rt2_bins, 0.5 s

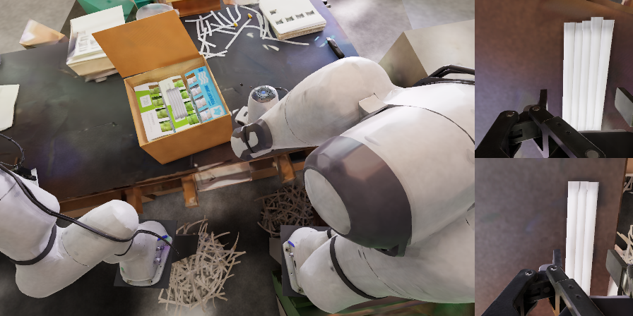R 395 -114 35, 0 -1 -100, -97 -26 1, 51. L 199 856 41, 1 -1 -100, -51 86 -2, 71. Camera 43 -70 825, 35 5 -94, 4 -100 -4

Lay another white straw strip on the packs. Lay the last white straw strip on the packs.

0 128 128 117 128 128 128 108 128 128 117 128 128 128 49
